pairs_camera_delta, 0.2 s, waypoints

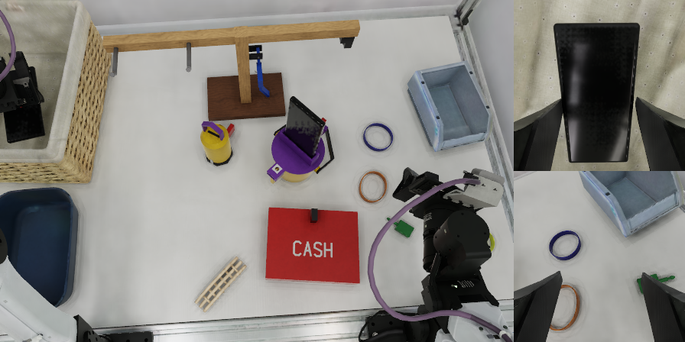R 336 20 741, 27 -80 53, 94 33 3, 80. L -489 -145 785, -15 -28 95, 97 -24 8, 74. Camera 811, -1 -33 -94

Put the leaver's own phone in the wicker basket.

R: position x=+0 y=+0 z=+0 | L: position x=-3 y=+9 z=+52 rotation rx=+2.0 ry=-0.7 rz=+1.0 grip=-42
